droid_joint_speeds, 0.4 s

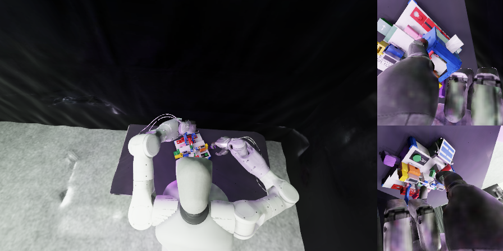R joints 63 -59 29 107 -110 34 7, 431 -140 201, -10 24 -96, -91 -41 0, 27, tips -39 -77 199, -35 -110 197, -18 -75 99, 1 -78 91, 19 -87 80. L joints 127 -8 -63 75 -102 -13 12, 575 58 198, 43 20 -88, 43 -90 0, 84, tips -56 50 199, -57 148 200, -17 75 101, 3 76 93, 21 82 84. Camera -86 36 1324, 53 2 -85, 8 -100 2

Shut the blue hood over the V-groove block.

[0.00, 0.00, 0.00, 0.00, 0.00, 0.00, 0.00, 0.68, 0.000, 0.000, 0.000, 0.000, 0.000, 0.000, 0.000, 0.000, 0.000, 0.000, 0.000, 0.000, 0.000, 0.000, 0.000, -0.06, -0.02, 0.03, -0.04, -0.05, 0.01, 0.00, 0.09, 0.000, 0.000, 0.000, 0.000, 0.000, 0.000, 0.000, 0.000, 0.000, 0.000, 0.000, 0.000, 0.000, 0.000, 0.000]
